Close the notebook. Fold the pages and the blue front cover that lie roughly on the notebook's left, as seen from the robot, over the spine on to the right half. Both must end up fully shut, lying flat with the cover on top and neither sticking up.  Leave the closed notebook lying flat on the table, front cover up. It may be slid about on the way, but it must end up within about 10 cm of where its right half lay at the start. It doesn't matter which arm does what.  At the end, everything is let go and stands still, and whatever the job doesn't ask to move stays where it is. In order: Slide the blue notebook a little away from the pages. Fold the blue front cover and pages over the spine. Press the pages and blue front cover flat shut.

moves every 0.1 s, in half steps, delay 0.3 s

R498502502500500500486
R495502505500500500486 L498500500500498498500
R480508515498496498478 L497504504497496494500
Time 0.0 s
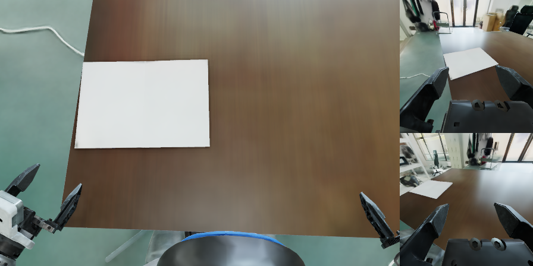C573 R577636271462529588592505538083e562644204 L444638272540528587591498459082e453648208

R467512526498494496486e501494490 L495506507495494489500e490486483
R443522543497488494478e500498496 L491510511492490483494e486484484
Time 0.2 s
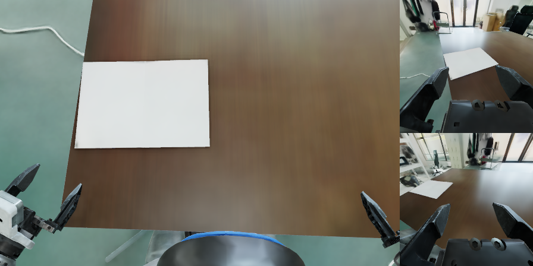C573 R576637271462529588592506538070e562644204 L444638272540528587591498459082e453648208

R422526554497482494485 L492510513489488475494
R406532568499478494478 L486512520488484469494
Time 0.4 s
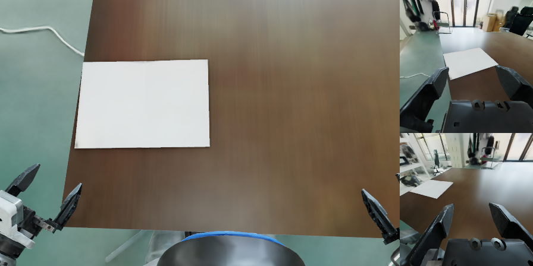C573 R575638272462531587592505538056e562644203 L443639273539529588592495461082e453647207

R402542573495480493486 L484514520486482465500
R398550573493480493479 L482518520483480464500
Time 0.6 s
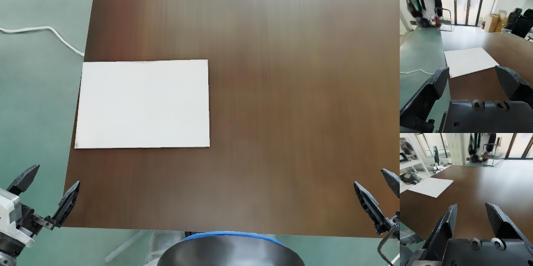C573 R569640277458533585590505543042e562644204 L442640274538529588593488464078e452646206

R396552573493478491485 L482518520481480464500
R396556571493478491478 L480520519481480464495
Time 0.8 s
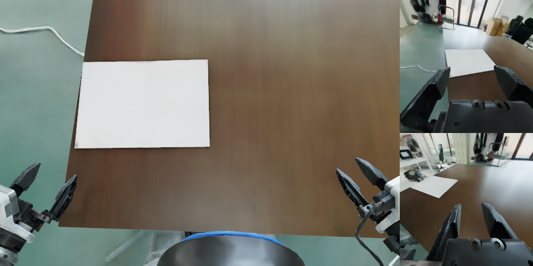C573 R561644283454534582588504548029e561645207 L441641276536529589593478470076e451647208

R396560573493478491485 L480518519481478464495
R396564571493478491500 L482520516481478464500
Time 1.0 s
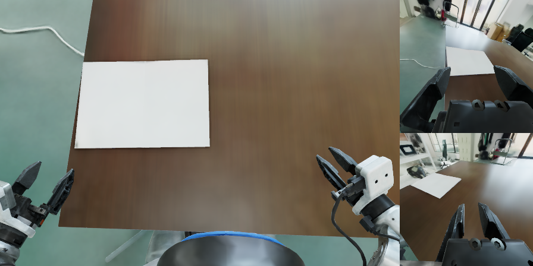C573 R552648289450537578585503553016e561647212 L439642278533530589591466477075e450647211

R394566574493478493500 L482518516481480464500
R396570571493480493500 L482520516481480464500
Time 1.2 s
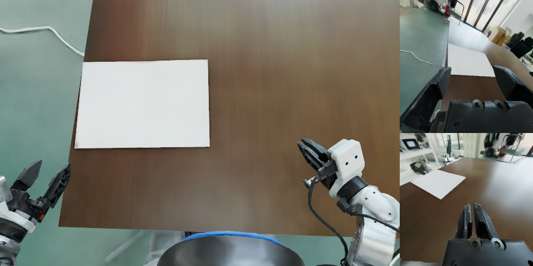C573 R544654296446540574581502558000e560649217 L437644280531532590588456485071e449648214

R396570571495478491500 L480520519481480464500
R401568567495480491500 L484518518483480464500
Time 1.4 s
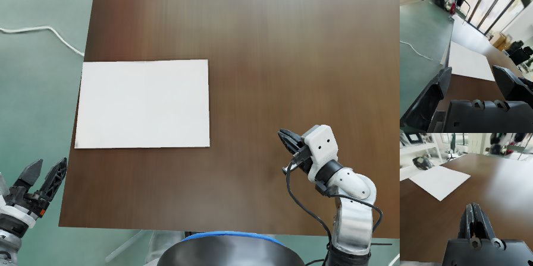C573 R535659302443543570578502563000e559650224 L436645282529533590584446493071e448648217

R407566562495480493500 L488512520487482463500
R424546550497484494500 L492508519490484465500
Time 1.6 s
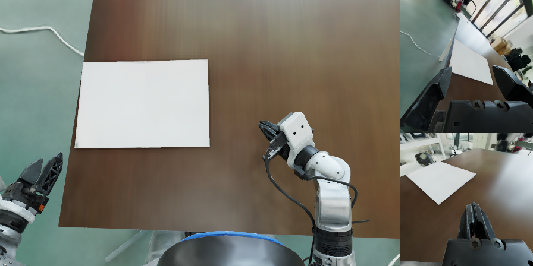C573 R526666308440546565574502567000e556650231 L433648284525537590578438504071e447648220

R438526540499486494500 L492504519492486469500
R461518525501490496500 L494498517495490474500
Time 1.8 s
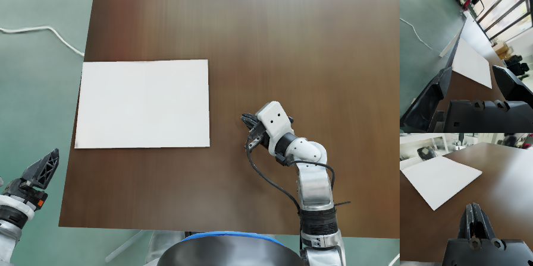C573 R519672314437549561570502571000e553650237 L431650286523539589571430512071e445647220

R472518518502494498500 L496496513496494480500
R481518510 L497494508499498490500e488488485
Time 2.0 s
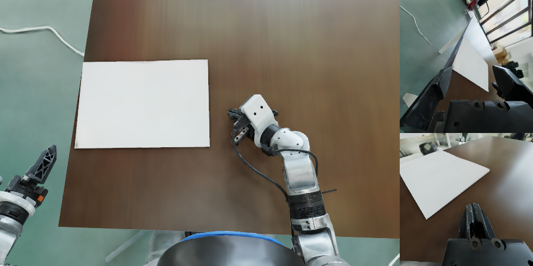C573 R514676317436551558568502574000e551649242 L430651287522541588563425519071e445647221

R489520507 L501492506e489488475
R492520499 L503490508
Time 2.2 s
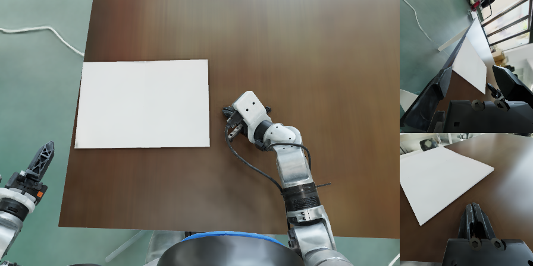C573 R512678318435551556566501575000e550648244 L428652289522542588557421523071e444647222

R496516497 L505484509506502499500
R497516494494500499500 L505486505
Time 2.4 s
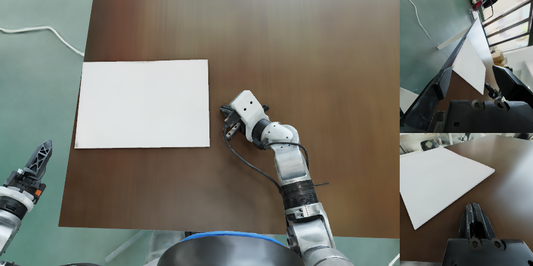C573 R511678320434549558566499575000e550648245 L428653288522544587556421525071e443646221

R497516494494500499500 L502488504
R497514494494500499500 L502492502
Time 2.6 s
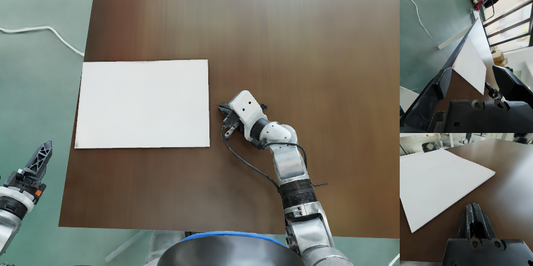C573 R510678320434548558565498576000e549648245 L428653289522542588555420524071e443645219

R497514494492500497500 L500494502
R497514494492500497500 L500496502
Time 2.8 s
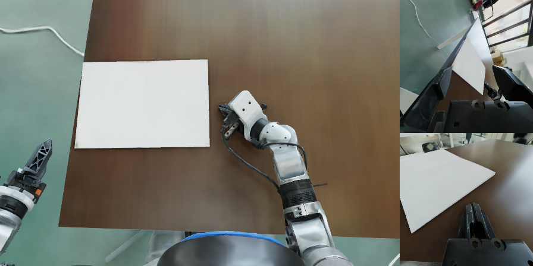C573 R510678320434547558565498576000e549648245 L428652289523542588555420524071e443645220

R497516494492500497500
R499516492492500497500
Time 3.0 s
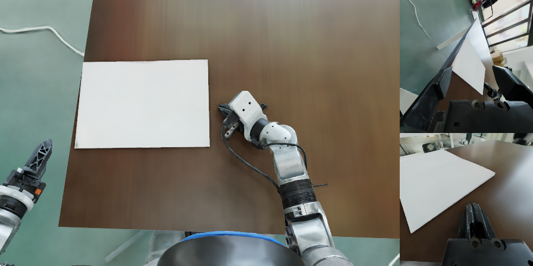C573 R510678320434547558565498576000e549648245 L429651289523541588556420523071e443645220

R499516492492500497500
R499516494492500497500
